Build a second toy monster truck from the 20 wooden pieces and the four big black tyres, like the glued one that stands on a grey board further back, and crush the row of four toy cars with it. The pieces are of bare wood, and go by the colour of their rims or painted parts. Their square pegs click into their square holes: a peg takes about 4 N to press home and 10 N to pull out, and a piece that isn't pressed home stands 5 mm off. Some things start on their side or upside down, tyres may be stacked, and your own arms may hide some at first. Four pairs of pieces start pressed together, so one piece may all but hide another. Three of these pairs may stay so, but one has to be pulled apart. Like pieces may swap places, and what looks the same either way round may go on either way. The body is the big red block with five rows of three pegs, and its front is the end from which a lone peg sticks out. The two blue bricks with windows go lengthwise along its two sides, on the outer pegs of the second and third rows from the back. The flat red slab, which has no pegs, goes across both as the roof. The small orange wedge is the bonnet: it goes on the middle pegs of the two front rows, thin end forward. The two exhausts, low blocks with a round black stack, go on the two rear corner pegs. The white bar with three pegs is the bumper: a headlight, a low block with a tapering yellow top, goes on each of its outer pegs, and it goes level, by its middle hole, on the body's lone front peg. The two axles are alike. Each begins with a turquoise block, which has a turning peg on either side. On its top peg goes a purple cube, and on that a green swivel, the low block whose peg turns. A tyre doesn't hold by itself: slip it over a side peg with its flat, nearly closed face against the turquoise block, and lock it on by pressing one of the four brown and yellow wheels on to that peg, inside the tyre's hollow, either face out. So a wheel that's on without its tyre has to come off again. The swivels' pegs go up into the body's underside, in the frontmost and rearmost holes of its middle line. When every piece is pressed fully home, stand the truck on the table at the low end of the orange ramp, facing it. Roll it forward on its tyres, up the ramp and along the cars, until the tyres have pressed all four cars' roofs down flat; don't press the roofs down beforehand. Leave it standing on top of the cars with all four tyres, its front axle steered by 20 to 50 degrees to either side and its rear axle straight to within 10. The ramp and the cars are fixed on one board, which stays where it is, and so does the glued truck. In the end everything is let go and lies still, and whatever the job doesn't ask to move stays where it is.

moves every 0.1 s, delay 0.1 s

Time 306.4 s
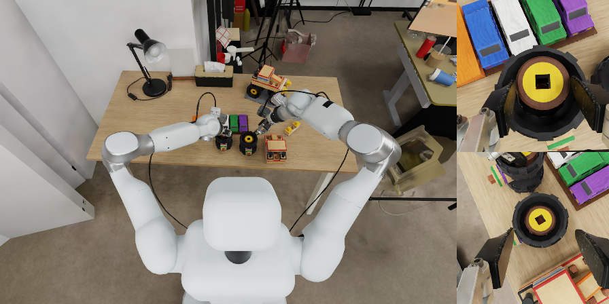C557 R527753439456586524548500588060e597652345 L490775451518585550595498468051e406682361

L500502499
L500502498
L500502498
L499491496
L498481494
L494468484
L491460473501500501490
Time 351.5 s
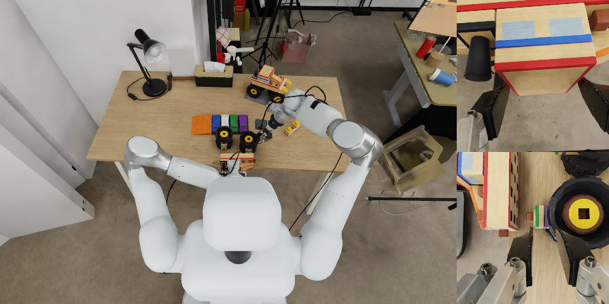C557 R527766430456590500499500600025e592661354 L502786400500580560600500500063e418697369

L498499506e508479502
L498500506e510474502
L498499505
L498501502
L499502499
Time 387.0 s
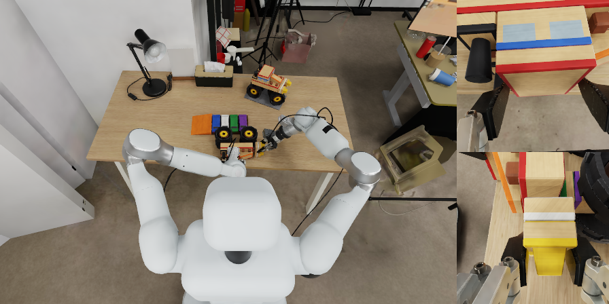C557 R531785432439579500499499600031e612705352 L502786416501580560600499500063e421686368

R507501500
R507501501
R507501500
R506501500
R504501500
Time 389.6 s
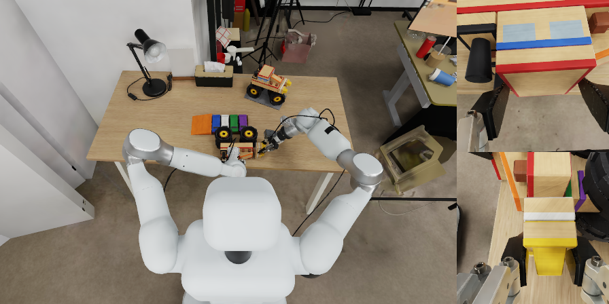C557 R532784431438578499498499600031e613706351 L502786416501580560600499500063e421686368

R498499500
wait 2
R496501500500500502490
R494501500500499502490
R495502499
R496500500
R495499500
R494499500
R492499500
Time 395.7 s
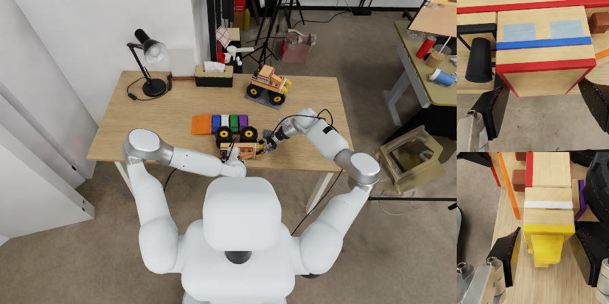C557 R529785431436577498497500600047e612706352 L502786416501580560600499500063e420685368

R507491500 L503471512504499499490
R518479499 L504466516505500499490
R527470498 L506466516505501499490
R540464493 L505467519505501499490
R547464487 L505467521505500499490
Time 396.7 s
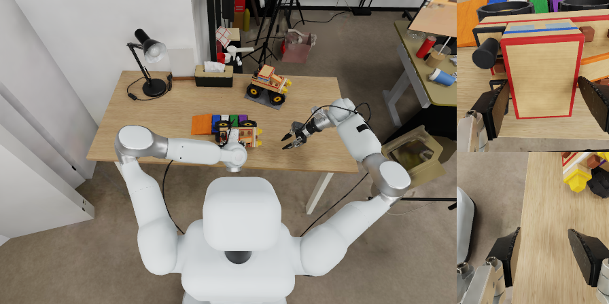C557 R558762424436577498498500600047e625698338 L501764429500574568600500501063e418676365

R498500500 L505495502
L505495502
L504496496
L503497489
L503498475
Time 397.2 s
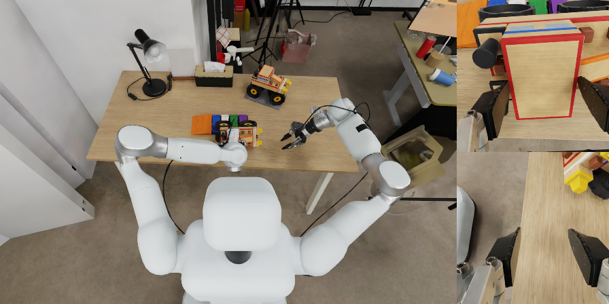C557 R558762424436577498497500600047e625697339 L502764429500573568600499501063e418675365

Re499491500 L503499466
Re499489500 L503499461
R502501500 L503499460
L504499460
L504500460
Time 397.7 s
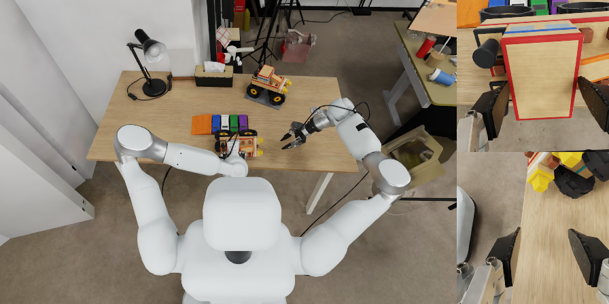C557 R557762424436577498497500600047e624695339 L502763412499573568600499502063e419674364

L503500476
Re499492500 L503500491e504492499
Re499493500 Le503493498
hold
L498501499
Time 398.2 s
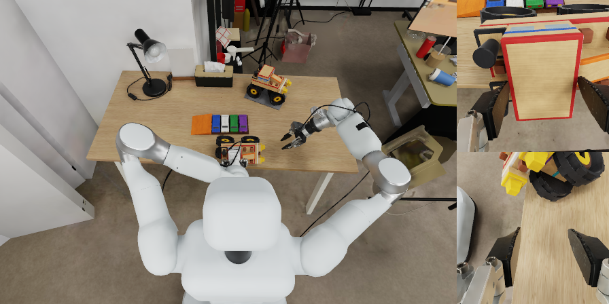C557 R557762424436577498497500600047e624694339 L503763405501573568600498501063e421671364

L498502499
L499502499
hold
hold
hold
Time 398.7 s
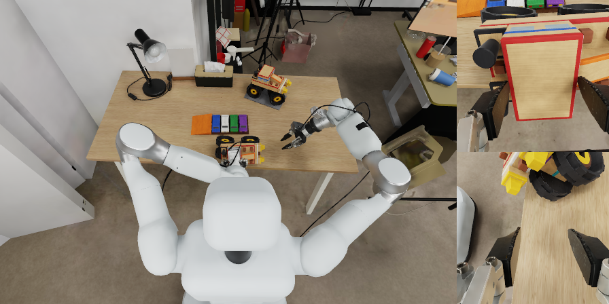C557 R557762424436577498497500600047e624694339 L503763405500573568600499501063e421671364

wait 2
L500497504
L500494508501500500490
L499487518503500500490
L500482525504500500490e499486493
L500481530504499499490e499486493
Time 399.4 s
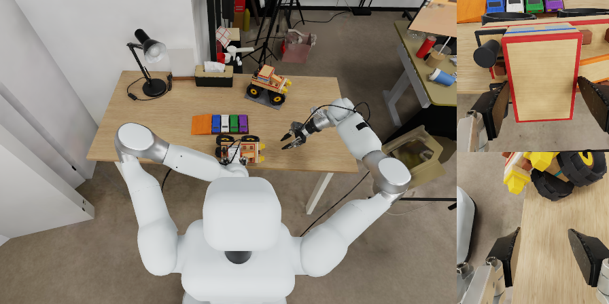C557 R557762424436577498497500600047e624693339 L503761408501572569600499500063e420670364

L498482531504499500490
L497485532504499500490
L497488532504499500490
L498491530504499500490
L497493529503498500490
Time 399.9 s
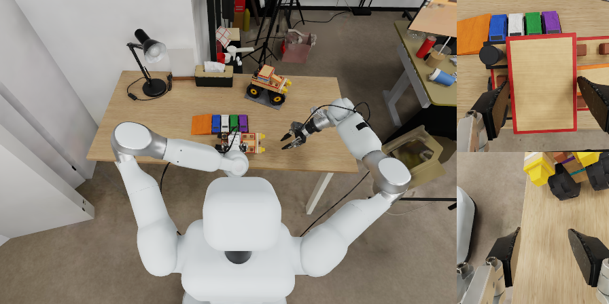C557 R557762424436577498497500600047e624693339 L503753422501567574600499499063e420666362

L496496526502499500490
L497498524502499500490
L496500523502499500490
L497501523502499500490
L497503522502499500490
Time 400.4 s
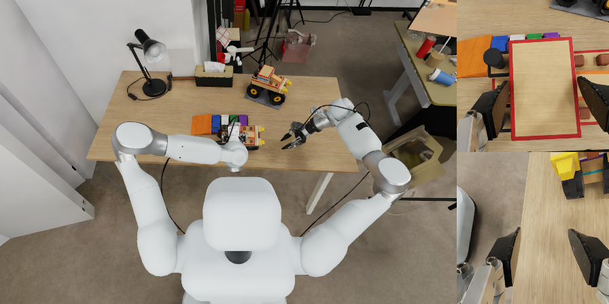C557 R557762424436577498497500600047e624693339 L503750434502563578600498499063e420667362

L497504522502499500490
L497506522502499501490
L497507521
L497508521501499500490e501514506
L496508521502499500490e499517506
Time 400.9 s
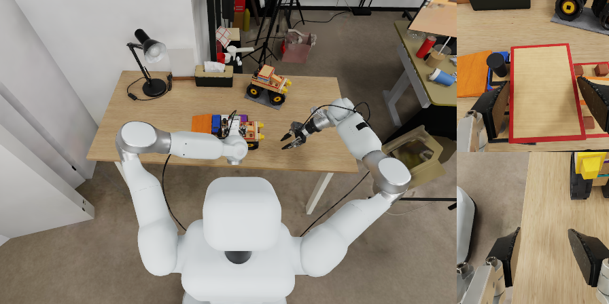C557 R557762424436577498497500600047e624693339 L503750446501559581600499499063e422669364

L497508512
L498506502
L499506498
L500506498
L500506498
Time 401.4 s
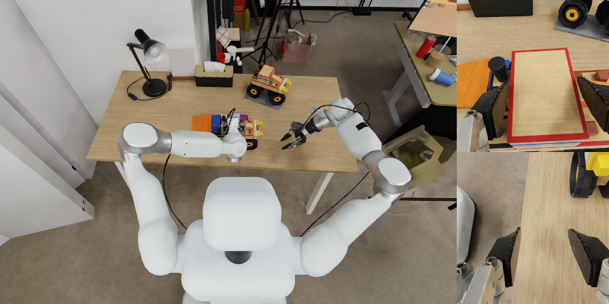C557 R557762424436577498497500600047e624693339 L502751450501557582600499500063e422672365

L500506498
L500505498
L499505498
L499505498
L499505498
L499504498
L499504498
L499505498
L500505498
L500504498
L500502499
L500499500501500500490
L500500500501500500514
L500500499500500500514
L500500500500500501511
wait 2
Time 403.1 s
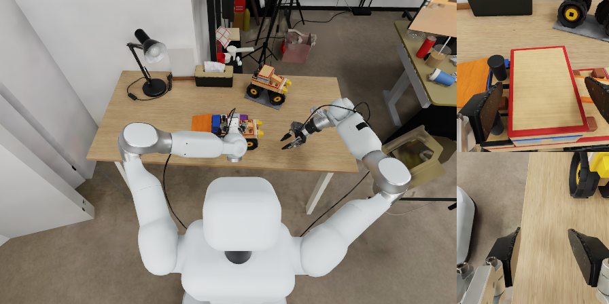C557 R557762424436577498497500600047e624693339 L503751450501557582600498500075e422673365

L498499501
L498499501
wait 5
L499503503499498501500
L499507506498496502500
L501506504498498501464
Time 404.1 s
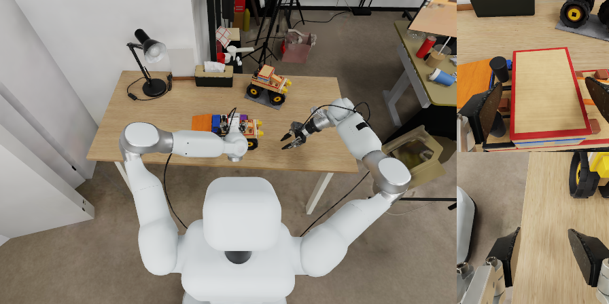C557 R557762424436577498497500600047e624693339 L502751451498557582600500502076e423672366

L502503501499500500464
L501501499500500499474
L501501499500500499478
L501501499499500500478
L501501499499500500478
hold
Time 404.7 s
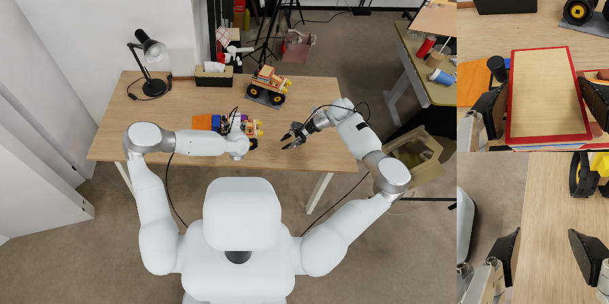C557 R557762424436577498497500600047e624693339 L502752452497558581600501503063e425673366

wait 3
L501496499
L500490500
L495475502501500500490
L491460505
L475449514504500499490e469490483
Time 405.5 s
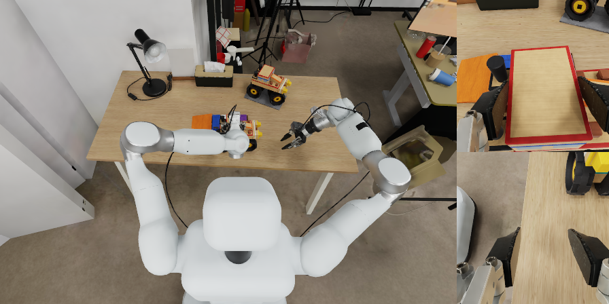C557 R557762424436577498497500600047e624693339 L500751451496561579600502503063e422671365

L460445522505500498490e456494477
L446453525504500498490
L445458525504500499490
L442465526504500499490
L437474527503500500490e460514475
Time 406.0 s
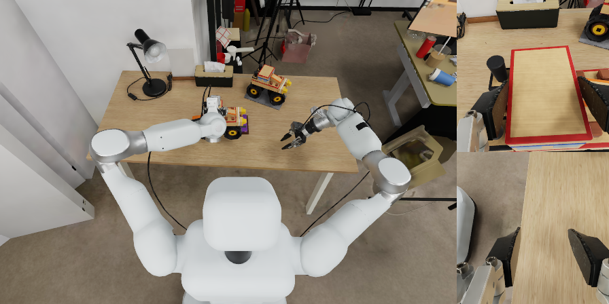C557 R557762424436577498497500600047e624693339 L478734459499560580600501501063e403670354

L433483527503499500490e462520476
L435487528503498498490
L439493526503499499490
L437498526503499500490
L440508523e481521486
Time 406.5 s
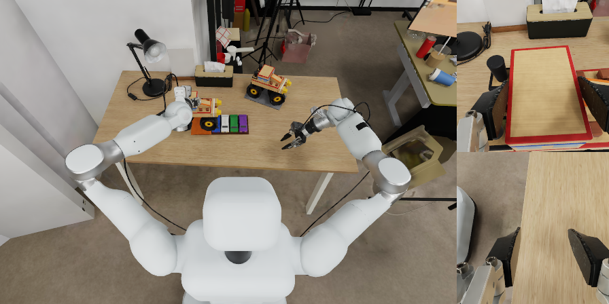C557 R557762424436577498497500600047e624693339 L448732470500560580600501500063e387677343

L445512522e485522489
L454513520503499499490
L458511519503500499490
L457514518
L455518518
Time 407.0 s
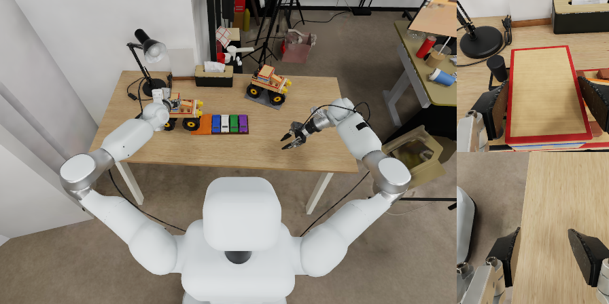C557 R557762424436577498497500600047e624693339 L425744479501560580600500499063e381685338

L471507513503498500490
L487494508503498500490
L500486506503500500490
L501485506503500500490
L500485506503500500490
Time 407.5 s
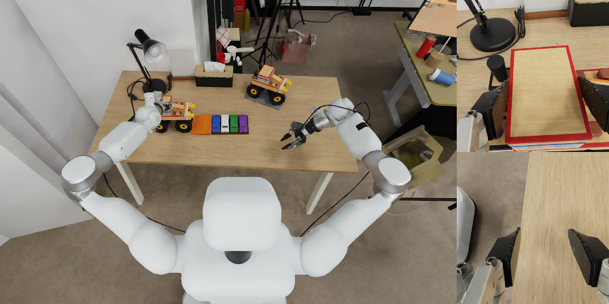C557 R557762424436577498497500600047e624693339 L415751481499560580600501500063e380688338

L500485506503500500490
L500487505
L500491503
L501495502
L500497501
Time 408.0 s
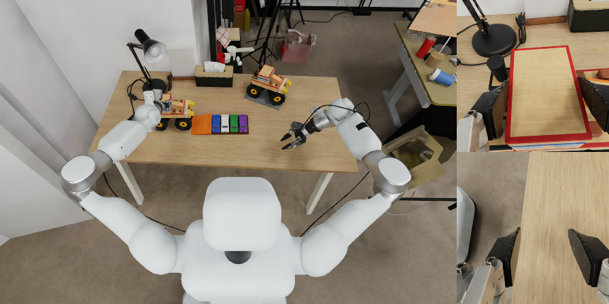C557 R557762424436577498497500600047e624693339 L415748482499559581600501500063e380687338

hold
hold
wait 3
L500501500
L500503500
L500508500
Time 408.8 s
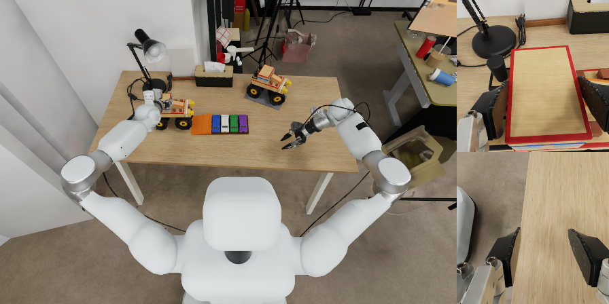C557 R557762424436577498497500600048e624693339 L415747483499558581600501500063e380687338

L500512499
L500515498
L500515498
L500515498
L500516498
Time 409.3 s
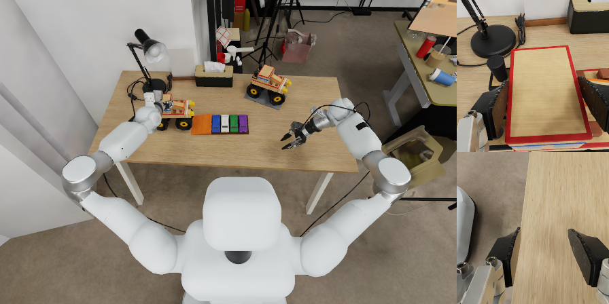C557 R557762424436577498497500600048e624693339 L415750483500557582600500501063e380688338

L500513498
L499509498
L499506498
L499506498
L499506498
L499506498
L500506499
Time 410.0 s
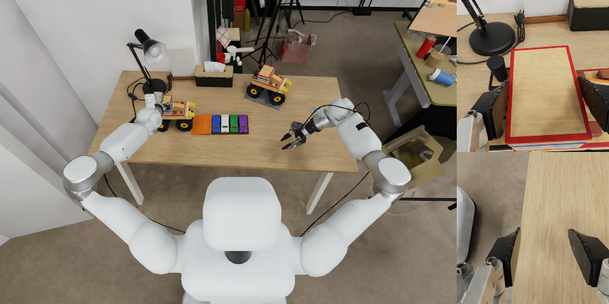C557 R557762424436577498497500600048e624693339 L415752483499557582600500500063e381689339

L500505499
L500504498
L499504498
L500504499
L500504499
L500505499
L500505499
L500504499
L500504498
L500510498
L500512499
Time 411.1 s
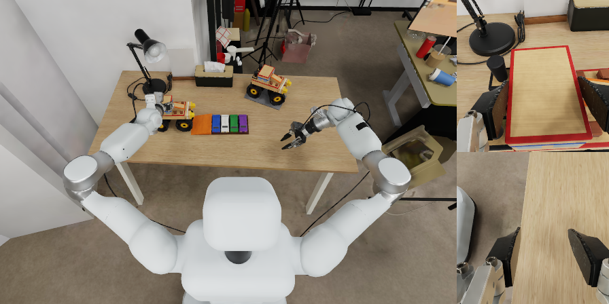C557 R557762424436577498497500600048e624693339 L415752483499557582600500501063e381689339

L500511498
L500510497
L504508497
L508507498
L518506498497499500490
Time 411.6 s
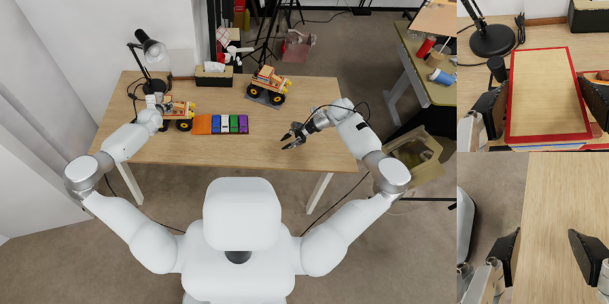C557 R557762424436577498497500600048e624693339 L416752484499556583600500501063e381689340

L526504496498498499490
L532503495498498497490
L533503495499498495490
L533504495499498494490e505510508
L533505496499498494490e506512509
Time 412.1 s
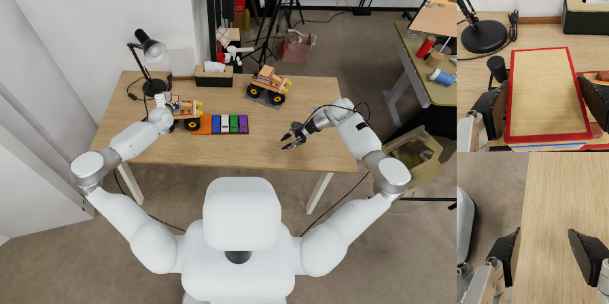C557 R557762424436577498497500600048e624693339 L426752483496557582600496507063e385689344

L535505496498499493490
L537505496498501494490
L533504497499501495490
L530504497499501495490
L527505496498502496490
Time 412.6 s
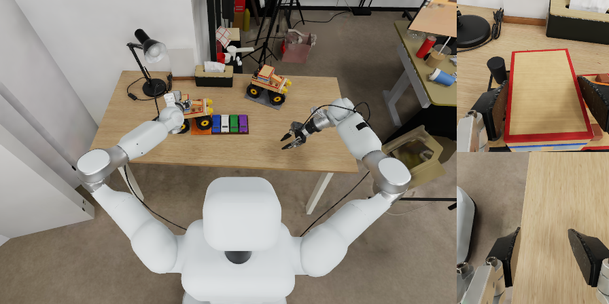C557 R557762424436577498497500600048e624693339 L439750483499557582599487510063e388692348

L524504497498501497490
L525504497e508508508
L528504497499502501490e509508510
L527506496499502502490
L527506496498502502490
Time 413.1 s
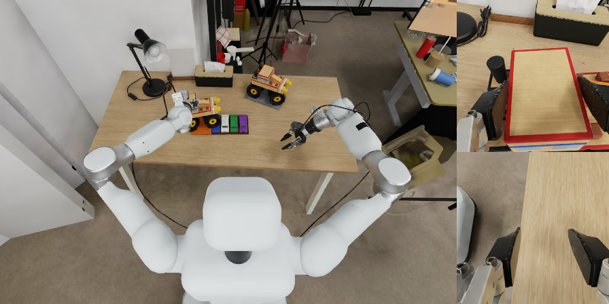C557 R557762424436577498497500600048e624693339 L449750484500557582598485510063e391693352

L525505496498501503490
L525504497499501503490
L526504496499502503490
L526505496498502503490
L527505496498502502490
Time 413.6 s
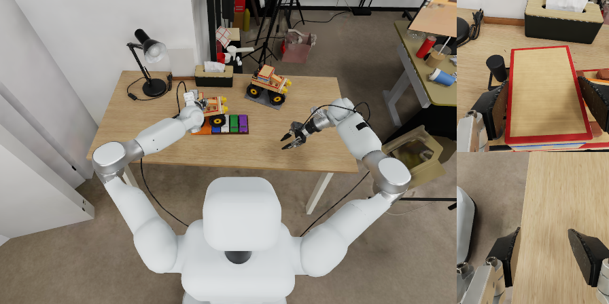C557 R557762424436577498497500600048e624693339 L458749484496557582599491511063e398693357

L529505496498502502490e514506511
L528505495498502502490e515507511
L528505496498502502490
L524506496498501503490
L523506496498501503490
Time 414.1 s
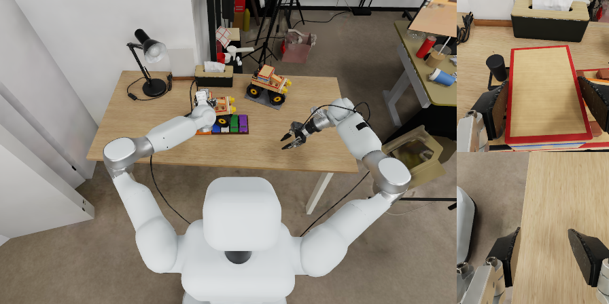C557 R557762424436577498497500600048e624693339 L469748484495557582599495510063e405694362

L524505497498501502490
L522504497498501503490
L520504498498500503490
L520503498499500503490e516506508
L520503498e515508507
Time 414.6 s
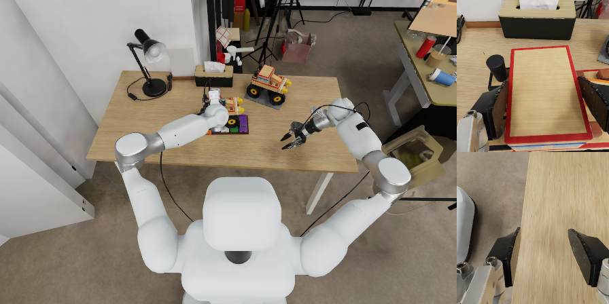C557 R557762424436577498497500600048e624693339 L480747483492557582600499510063e414693366

L520505498
L519505498
L517505498
L515505498
L509506498
